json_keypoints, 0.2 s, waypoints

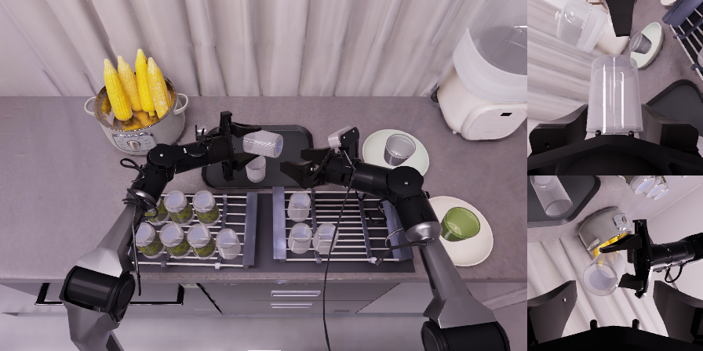R 400 -77 268, 47 83 -30, -68 56 47, 83. L 475 15 239, 45 -85 -28, -48 3 -87, 58. Camera 10 -11 859, 51 1 -86, -1 -100 -1
{"right": {"points": [343.2, -176.3, 304.5, 435.0, -106.0, 244.0, 365.1, -48.2, 292.2]}, "left": {"points": [421.1, 116.5, 273.1, 456.0, 16.0, 205.2, 493.8, 13.3, 273.5]}}

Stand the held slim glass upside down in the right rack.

{"right": {"points": [341.7, -179.6, 311.7, 434.4, -104.8, 257.8, 364.5, -50.9, 312.9]}, "left": {"points": [408.2, 113.7, 277.4, 439.2, 5.4, 225.2, 478.5, 11.5, 274.5]}}
